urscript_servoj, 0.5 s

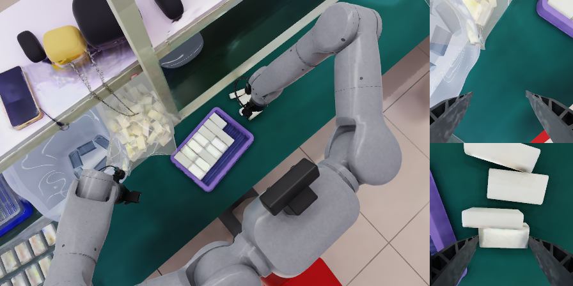R joints 18 -55 -76 -105 154 13 -21, 314 -255 23, 0 0 -100, -4 -100 0, 68. L joints -33 -29 64 -103 -66 49 -26, 348 333 132, 0 0 -100, -77 -63 0, 81. Camera 120 124 1089, 18 -15 -97, -64 -77 0
servoj([0.3122, -0.9523, -1.3184, -1.8275, 2.6958, 0.2208, -0.3670]) # right
rq_move(45) # right
servoj([-0.5702, -0.5002, 1.1218, -1.8051, -1.1554, 0.8466, -0.4564]) # left
rq_move(4) # left

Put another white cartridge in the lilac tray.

servoj([0.5175, -0.9491, -1.3072, -1.9834, 2.7999, 0.2676, -0.4713]) # right
rq_move(77) # right
rq_move(1) # left
